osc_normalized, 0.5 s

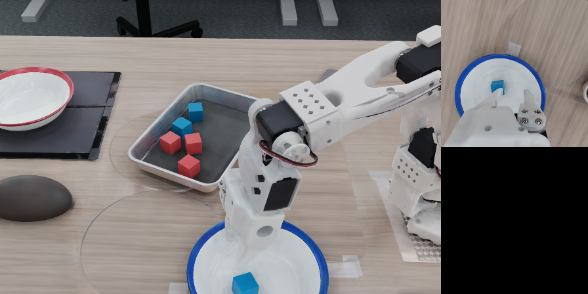R 227 94 52, 18 7 -98, 30 -95 -1, 26. Camera 233 410 465, 2 -75 -66, -100 -3 0

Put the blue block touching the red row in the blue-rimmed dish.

[0.122, -0.371, 0.058, 0.045, -0.052, -0.452, 0.55]
